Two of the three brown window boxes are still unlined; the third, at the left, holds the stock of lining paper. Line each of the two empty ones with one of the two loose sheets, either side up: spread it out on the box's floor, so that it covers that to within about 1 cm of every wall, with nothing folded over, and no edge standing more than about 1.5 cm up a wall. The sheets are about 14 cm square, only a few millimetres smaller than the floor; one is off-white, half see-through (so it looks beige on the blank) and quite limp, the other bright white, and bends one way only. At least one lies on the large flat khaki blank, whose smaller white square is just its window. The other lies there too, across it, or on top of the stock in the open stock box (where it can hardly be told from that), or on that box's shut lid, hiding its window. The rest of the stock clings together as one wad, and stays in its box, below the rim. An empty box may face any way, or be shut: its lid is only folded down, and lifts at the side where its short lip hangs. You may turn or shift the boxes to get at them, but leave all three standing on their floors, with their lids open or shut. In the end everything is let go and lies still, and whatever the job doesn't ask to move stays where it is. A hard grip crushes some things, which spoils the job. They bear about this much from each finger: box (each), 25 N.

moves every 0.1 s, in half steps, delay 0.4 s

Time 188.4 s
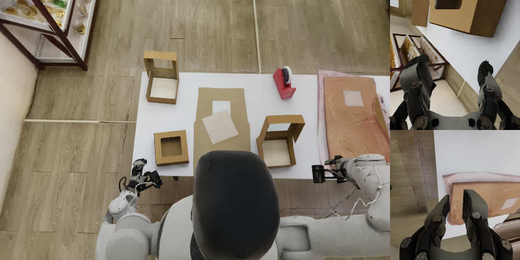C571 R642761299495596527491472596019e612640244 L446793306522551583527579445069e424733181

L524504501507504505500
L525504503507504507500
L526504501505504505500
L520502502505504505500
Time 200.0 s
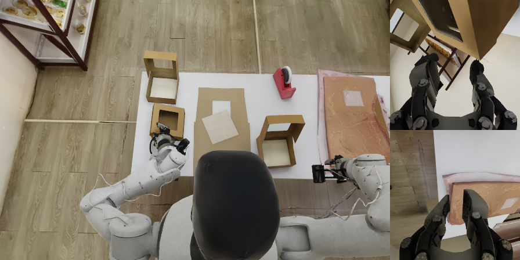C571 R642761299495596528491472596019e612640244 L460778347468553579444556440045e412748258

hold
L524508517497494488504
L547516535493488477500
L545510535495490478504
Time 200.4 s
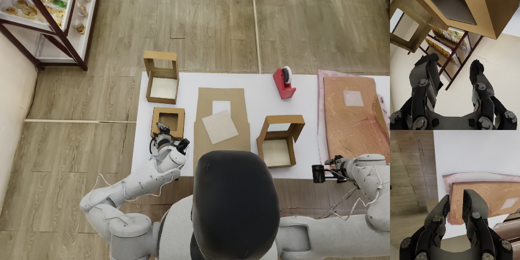C571 R642761299495596528491472596019e612640244 L460778347468553579444556440045e413749258

L543510535496490480504
L551514540493486475500
L545510537495488478504
L545510535495488478504
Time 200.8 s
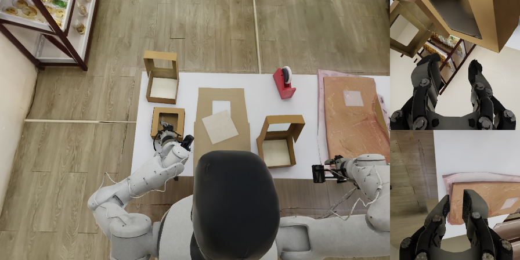C571 R642761299495596528491472596019e612640244 L465780350470558576452559436039e420752261

L551514540493488475504e540488549
L547510535493490477504e524478549
L541506539496490480504
L554512542495488476504
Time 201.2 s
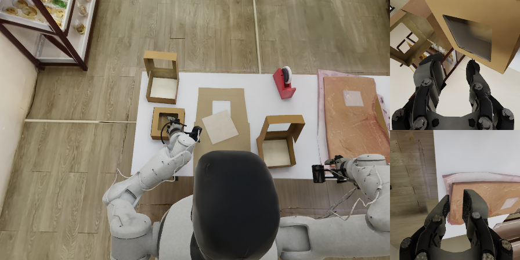C571 R642761299495596528491472596019e612640244 L474783357474565571466562430032e431756266

L545510535496490480504
L545512535493490479504e529478539
L551516540493486475504e533472542
L541506535496490482504
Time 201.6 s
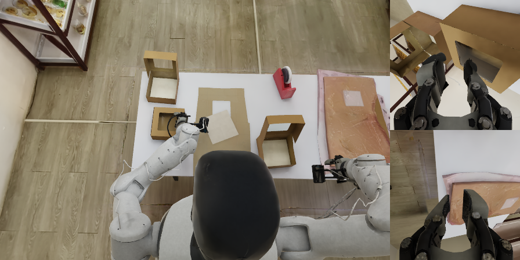C571 R642761299495596528491472596019e612640244 L484786365480573565483563424025e438754274

L536520528496492482504
L536534532496490480504
L523548523496492486504
L510554513497496492504
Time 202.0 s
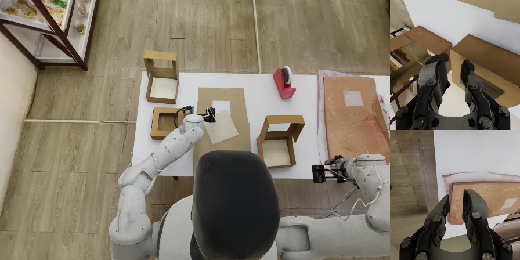C571 R642761299495596528491472596019e612640244 L494789372487579560499561421017e446750281

L494562503498498498504
L490562499498500500504
L480546498498498500504
L468524500500496500504
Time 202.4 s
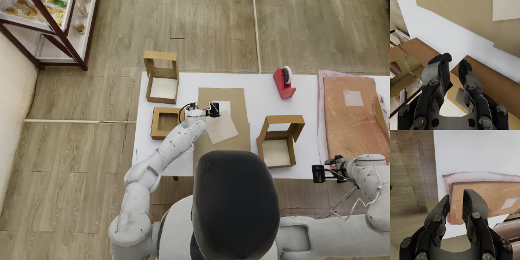C571 R642761299495596528491472596019e612640244 L500798378493581558510558419008e451749283

L467508508500492500504
L467504512500490500504
L468500516500486500500
L466498518500486500500
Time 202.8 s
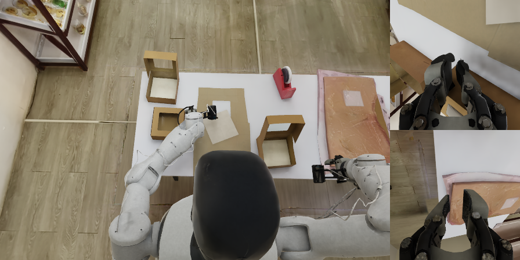C571 R642761299495596528491472596019e612640244 L497806378493582557511558419002e451749283

L468498518500486498500
L468498516502486498500
L465498514502484500500
L465498514500484500500
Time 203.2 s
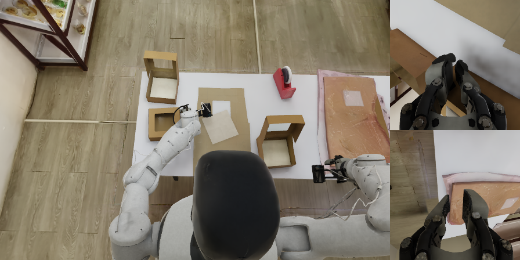C571 R642761299495596528491472596019e612640244 L490807380488582556516557420000e450749283

L469496514500486500500
L475496513500488500500
L501476512500492498500
L526454511
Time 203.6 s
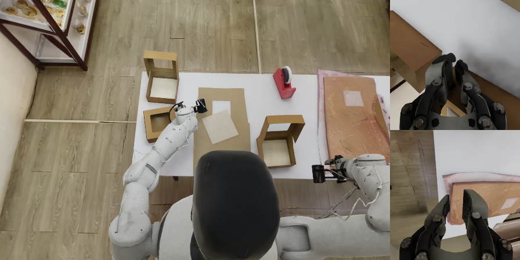C571 R642761299495596528491472596019e612640244 L483807383482582555525558422000e450748284

L534426512
L528410511
L517440508
L511476505
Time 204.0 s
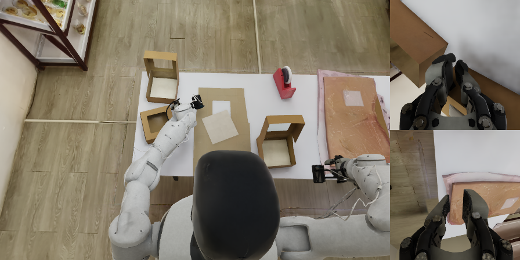C571 R642761299495596528491472596019e612640244 L479804385478582553530557424000e452746286

hold
hold
hold
hold
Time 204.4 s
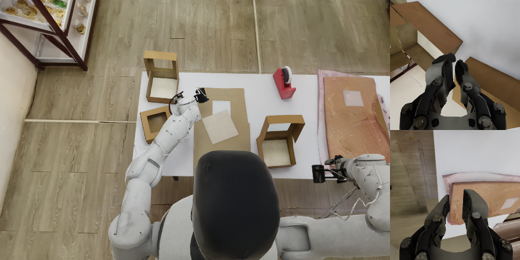C571 R642761299495596528491472596019e612640244 L483791387478582553530558424000e453744288

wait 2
L491496473506504499514
L480488448512510501510
L470490433514510500506
L483494458510506499500
L485496458510506499509
L479488444514508500509
L473490431514510500507
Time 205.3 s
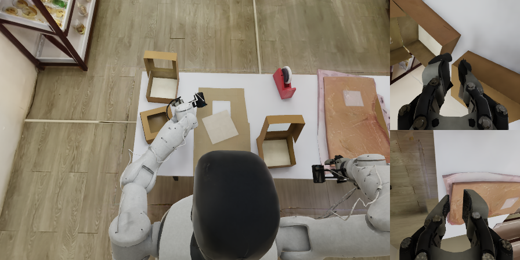C571 R642761299495596528491472596019e612640244 L481789380481579559528562426009e446749283

L486496455508508499500
L483494458508506501511e468514450
L477486446512508501510e454512435
L473490431512510499506
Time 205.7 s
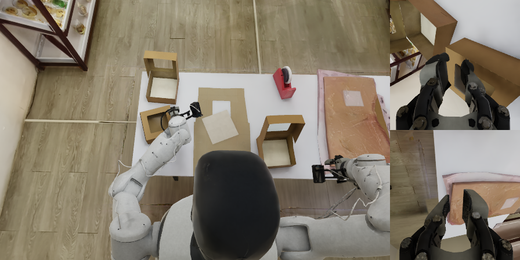C571 R642761299495596528491472596019e612640244 L476787370484573566524568431017e435754272

L483494458508506499500
L481494458508506499511
L475486447514508498511
L469488431514510500507
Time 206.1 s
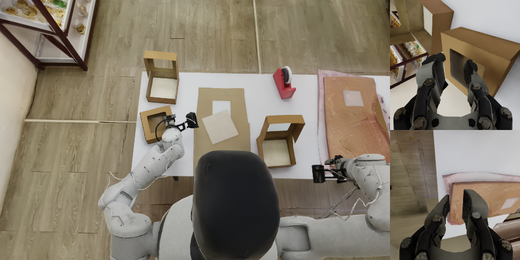C571 R642761299495596528491472596019e612640244 L472785360489568573521573435027e425756261

L482496454508506501500e465486448
L479504458510508501510e463478444
L471506447516510498510
L470512449510508501507
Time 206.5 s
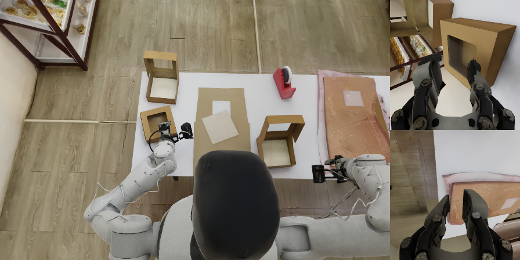C571 R642761299495596528491472596019e612640244 L468783350493561579518578440037e414753249

L470534467510510501512
L464546484514510498511
L462554483508508501507
L471546492506506501511
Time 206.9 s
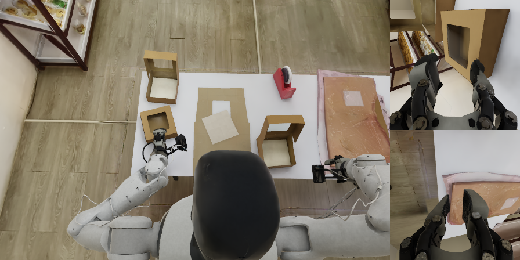C571 R642761299495596528491472596019e612640244 L463783340498554584515584447046e404746237

L478542499506504499510
L480538500506504501507
L484532498
L486526498502502500500
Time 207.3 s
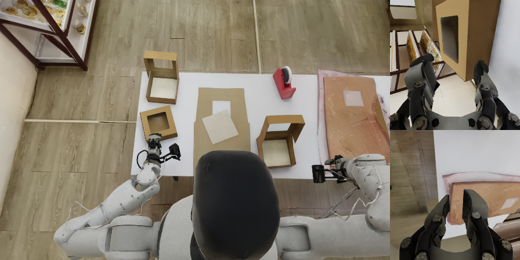C571 R642761299495596528491472596019e612640244 L457790337506545589513588455060e398739231

L490518501
L490518499502502502500
L492514501
L494516499502502500500
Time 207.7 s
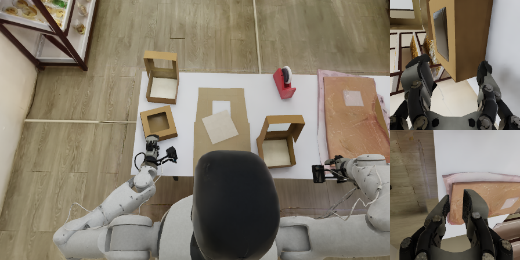C571 R642761299495596528491472596019e612640244 L454795338508542591512590458067e398738230

L494514501
L494516499502502500500
L496510499
L498506498
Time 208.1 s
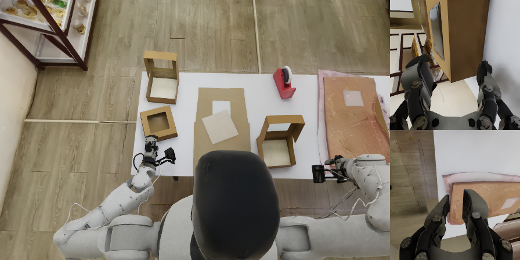C571 R642761299495596528491472596019e612640244 L453798338509540591512591459067e398738229

hold
hold
L497510504
L492518513
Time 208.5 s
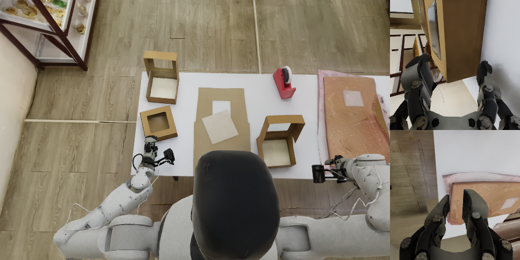C571 R642761299495596528491472596019e612640244 L452800338510539592512591460067e398739229

L490518517
L490514519498500500500
L492508517
L492500517
L494498517
